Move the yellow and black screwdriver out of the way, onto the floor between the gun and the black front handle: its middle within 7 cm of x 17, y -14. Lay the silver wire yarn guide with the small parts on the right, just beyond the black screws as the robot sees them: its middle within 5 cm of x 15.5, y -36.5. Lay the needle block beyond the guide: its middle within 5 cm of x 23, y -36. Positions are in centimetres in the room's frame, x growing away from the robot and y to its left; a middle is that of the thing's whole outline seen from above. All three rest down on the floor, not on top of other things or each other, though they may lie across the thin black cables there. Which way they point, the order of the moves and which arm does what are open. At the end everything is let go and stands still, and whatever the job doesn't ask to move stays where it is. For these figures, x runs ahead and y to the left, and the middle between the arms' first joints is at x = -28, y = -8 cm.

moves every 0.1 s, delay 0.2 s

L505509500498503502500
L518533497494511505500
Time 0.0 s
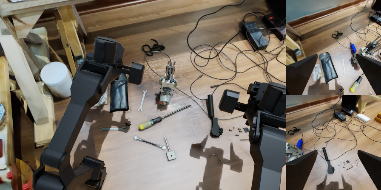C562 R585657328526563573594500467086 L483658362522565573596501471086

L534564489488521510500
L545588477484530514500
L545599462483535515500
L538598449483537514500
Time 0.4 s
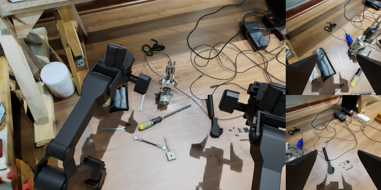C562 R585657328526563573594500467086 L492675359529575560588504452086

L526587444484534513500
L514566449488527510500
L506540465492517505500
L502516486497507502500
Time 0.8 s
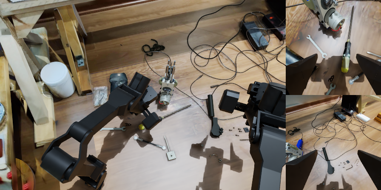C562 R585657328526563573594500467086 L504708342535590528558503418086

L501503497
hold
hold
hold
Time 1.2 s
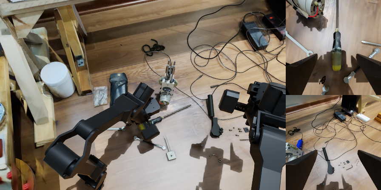C562 R585657328526563573594500467086 L506718333534593516545499410086

hold
L501505502501500499464
L502510502501500500464
L503513502500501500478
L502508501
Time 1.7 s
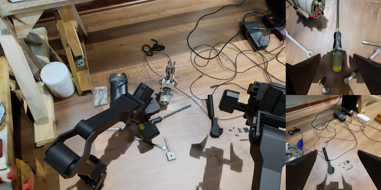C562 R585657328526563573594500467086 L506720333534592517545500411061

L502507501500500500506
L504508501
L504510501
L503509501
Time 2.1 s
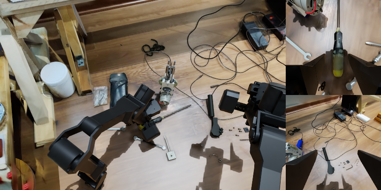C562 R585657328526563573594500467086 L507723334534592517544500410050

L502508501
L502507501
L502504500
L501502499500501500460
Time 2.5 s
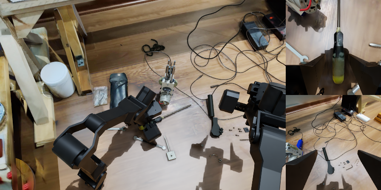C562 R585657328526563573594500467086 L508726335534592517544500410050

L500501499500500500460
L500500500500500500465
L499501500500500500478
L500500499500501500479
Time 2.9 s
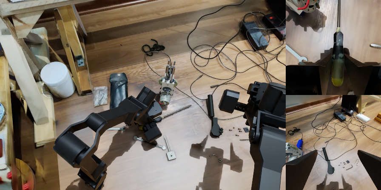C562 R585657328526563573594500467086 L508727335534592517544500410022

L500500500500500500479
L501498500
L501495498
L502491496
L503488494
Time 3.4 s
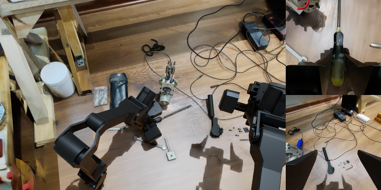C562 R585657328526563573594500467086 L508727334534592517544500410022

L504487492
L502492496
L501497499
hold
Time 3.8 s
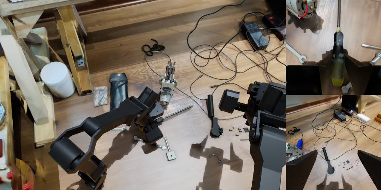C562 R585657328526563573594500467086 L510723332534593517544500410022

hold
hold
L502499502
L507498504499497500490
L513497507499493501490
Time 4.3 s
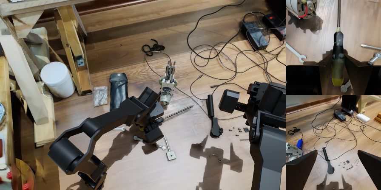C562 R585657328526563573594500467086 L510722332534593517545500411022

L519497510498489502490
L525497512498487502490
L529498512498485501490
L533499511499483501490
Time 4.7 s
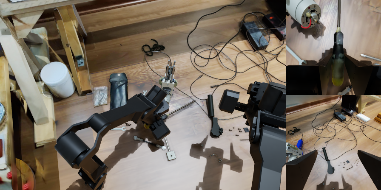C562 R585657328526563573594500467086 L515722335530593519554499416022

L536499510500482500490
L538500507500482500490
L538501506500483499490
L536502503501484499490
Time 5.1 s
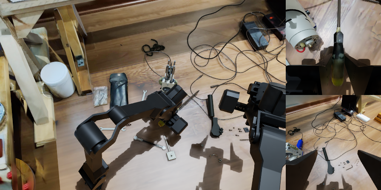C562 R585657328526563573594500467086 L529722339524594524572500430022

L533502501502486498490
L527502500502488498490
L521502499501491498490
L513501499500495499490
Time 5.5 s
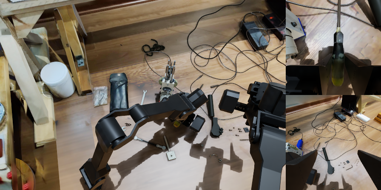C562 R585657328526563573594500467086 L542723340519594530584500445022

L505500500
hold
hold
hold
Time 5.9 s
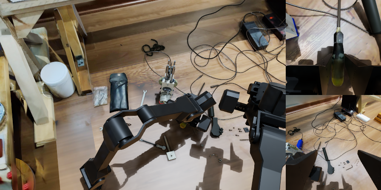C562 R585657328526563573594500467086 L547724339518593532588499453022

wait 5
L500505499
L500510499501500500490
L500510499
L500506500
L500503500
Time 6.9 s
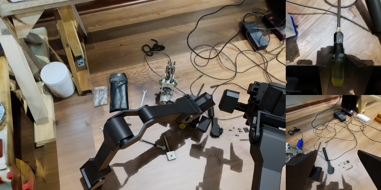C562 R585657328526563573594500467086 L547726339518593533588500453022

L500502500
L500501500500500500529
L501500499500500500529
L499499499500500501526
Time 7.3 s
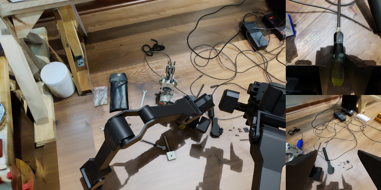C562 R585657328526563573594500467086 L547727339518593533588500453022

L499497499500500500505
L499493497
L498488495
L497487494
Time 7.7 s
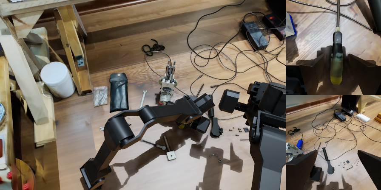C562 R585657328526563573594500467086 L547726339517593533588500453050

L498491496
L498491497500499500536
L498489496500499500536
L498486494500500500523
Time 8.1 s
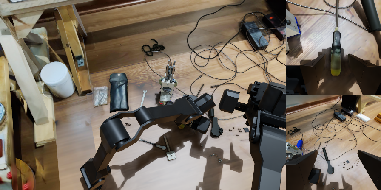C562 R585657328526563573594500467086 L546722337518593533588500452056

L498486494
L497486495
L497486495
L498485495
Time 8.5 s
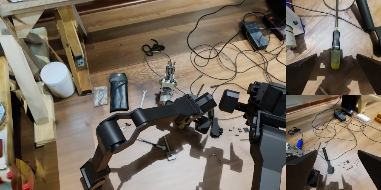C562 R585657328526563573594500467086 L545717335517593533588500453086

L498485495
L499492496
L500497499
hold
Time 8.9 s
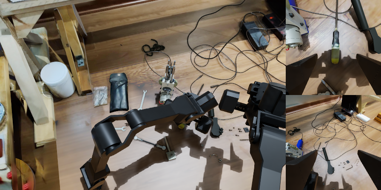C562 R585657328526563573594500467086 L544712334517593533588500453086

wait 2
L496498503
L485490510500499500500
L469481519500497499500
L454473525500496499500
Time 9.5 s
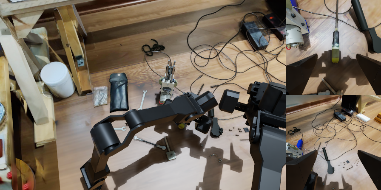C562 R585657328526563573594500467086 L543710334517593533588500453086

L440467526501495499500
L429463523501495498500
L421463517502494498500
L417465508502493498500
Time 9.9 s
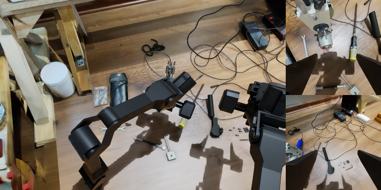C562 R585657328526563573594500467086 L527701343517592535591499458086

L418469497503493499500
L422473487504494499500
L432479479505494500500
L442483474505494500500
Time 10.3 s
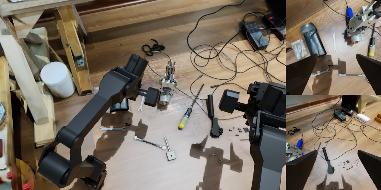C562 R585657328526563573594500467086 L490685346516590540595497468086

L454488473505495500500
L465492476504496500500
L476495480503497501500
L487497488
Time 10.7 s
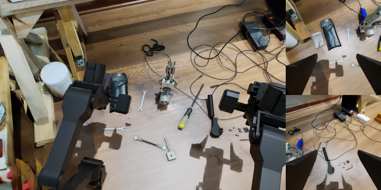C562 R585657328526563573594500467086 L468678337513587547597499476086

L495500495
hold
hold
hold
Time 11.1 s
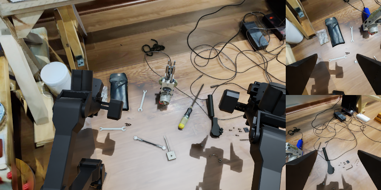C562 R585657328526563573594500467086 L463677332511586549598500478086

hold
R495504501499499500500
R481517502497495502500
R462533503494490504500
R446549499491487505500
R434559492488484505500
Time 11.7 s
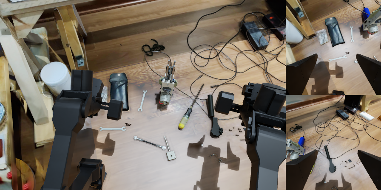C562 R580661328521566572596500472086 L463677332511586549598500478086

R429567481486482504500
R429570469486481502500
R435570458486480500500
R446566451486481498500
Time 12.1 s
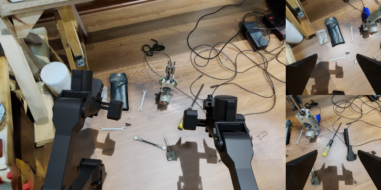C562 R553685323501578562600503495086 L463677332511586549597500478086

R459559450487483497500
R472550454489486497500
R482537463493489497500
R491521477496494498500
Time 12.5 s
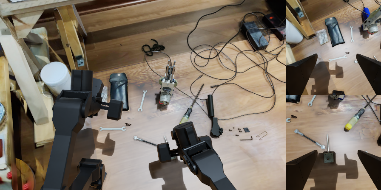C562 R534708306490588547598502517086 L463677332511586549597500478086

R497508491
hold
hold
hold
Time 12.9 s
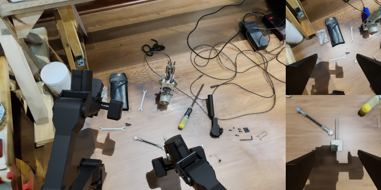C562 R530718296488591539596501527086 L463677332511586549597500478086

hold
R499506502500499500467
R499511504500499499467
R499512504500499500480
R499508502
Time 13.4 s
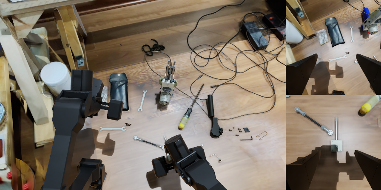C562 R530720296488591539596501527061 L463677332511586549597500478086

R499507502
R498508503
R498508504
R499508504
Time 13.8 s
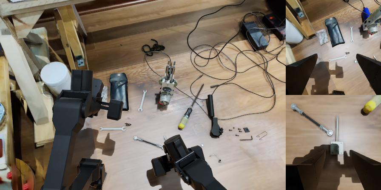C562 R530723297488591540596501528051 L463677332511586549597500478086

R499507503
R499507502
R499506502
R499503502
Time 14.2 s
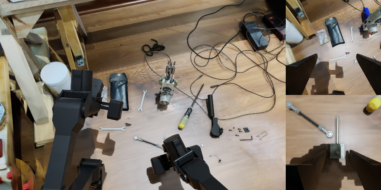C562 R529726299488591540596501527051 L463677332511586549597500478086

R500501501499500499460
R499500500499500499460
R499500500500500500463
R499500500500500501472
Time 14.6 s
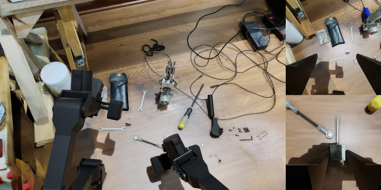C562 R529727299488591539596501527037 L463677332511586549597500478086

R501501500500500500472
R500500500500499500472
R500494499
R500488499
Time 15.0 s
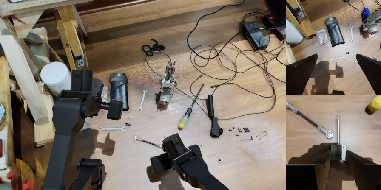C562 R529727299488591539596501527028 L463677332511586549597500478086

R500484501
R500488501
R499494500
R499498500
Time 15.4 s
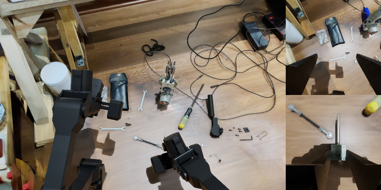C562 R529724299488591539596501528028 L463677332511586549597500478086

hold
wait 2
R501498504500502500490
R503495510500506500490
R507491520500511500490
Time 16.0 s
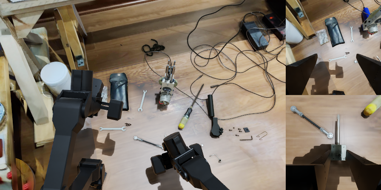C562 R529722299488591539596501528028 L463677332511586549597500478086

R512487531499516500490
R518485539499521500490
R525484546499525500490
R531484551499528501490
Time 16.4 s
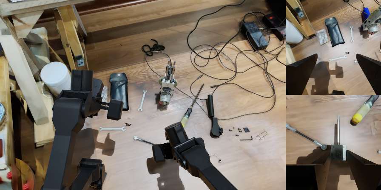C562 R532718308495592540599501511028 L463677332511586549597500478086

R540486554499530501490
R548489554499532500490
R556493553500533500490
R562496549500533500490
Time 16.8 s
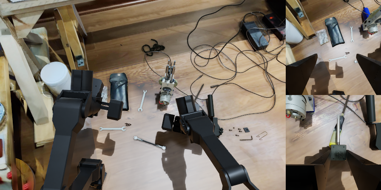C562 R543713326507592538597501477028 L463677332511586549597500478086

R567501543500532500490
R569503536500531500490
R569506528501529500490
R565508520501526499490
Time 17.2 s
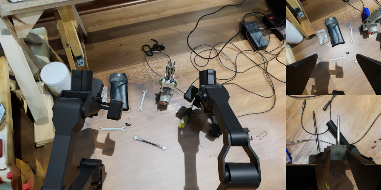C562 R568712346524592530577501437028 L463677332511586549597500478086

R559509514501523499490
R549508508500518499490
R536507504500514500490
R522505502500508500490
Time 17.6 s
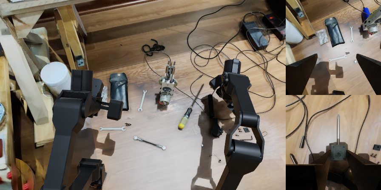C562 R596716355535592518546500411028 L463677332511586549597500478086

R508502501501503500490
hold
hold
hold
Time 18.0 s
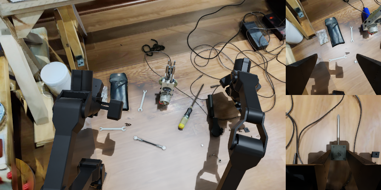C562 R604718355537592515536500407028 L463677332511586549597500478086

hold
R500505501
R500512501
R500515501500500499490
R501516499
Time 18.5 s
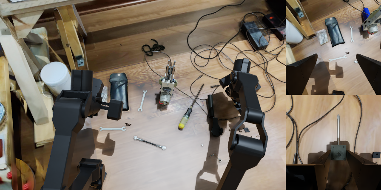C562 R604719355537592515537501407028 L463677332511586549597500478086

R501513499
R500512500
R500509500
R500507499
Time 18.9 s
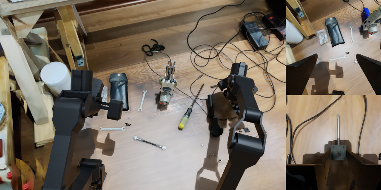C562 R604724356538591515537500407028 L463677332511586549597500478086

R499505500
R499504500
R500502500
R500501500500500499521
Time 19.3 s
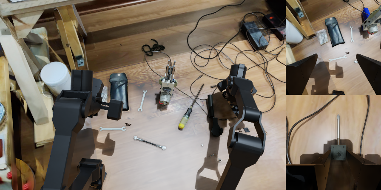C562 R604726355538591515537500407028 L463677332511586549597500478086

R499501500500500499521
R499499500500500500520
R498498499
R497492499
